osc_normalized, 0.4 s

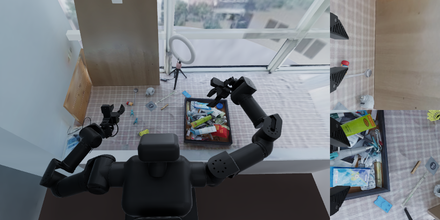R 524 -341 174, 7 42 -90, 99 -17 0, 76. L 505 289 152, 87 -1 -50, -1 -100 1, 53. Camera -135 -24 1211, 50 -1 -87, -2 -100 0

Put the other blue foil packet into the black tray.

[-0.001, -0.001, 0.004, 0.000, 0.000, 0.000, -0.41, 0.000, 0.000, 0.000, 0.000, 0.000, 0.000, -0.01]
